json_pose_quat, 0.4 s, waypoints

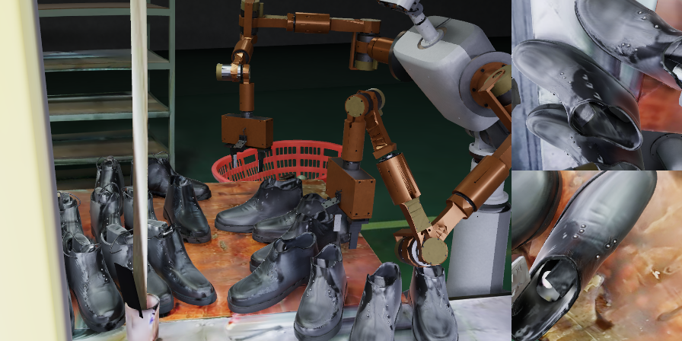R 499 -180 193, 1 6 -100, 69 -72 -4, 84. L 440 461 243, 5 0 -100, 0 -100 0, 84. Camera 955 1687 847, -24 -91 -33, -97 25 0
{"right": {"position": [0.499, -0.180, 0.193], "rotation": [0.027, -0.927, -0.374, -0.018], "gripper": 0.084}, "left": {"position": [0.440, 0.461, 0.243], "rotation": [0.001, -1.000, 0.000, -0.024], "gripper": 0.084}}

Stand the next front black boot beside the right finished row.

{"right": {"position": [0.430, -0.163, 0.168], "rotation": [0.003, -0.976, -0.215, -0.040]}}
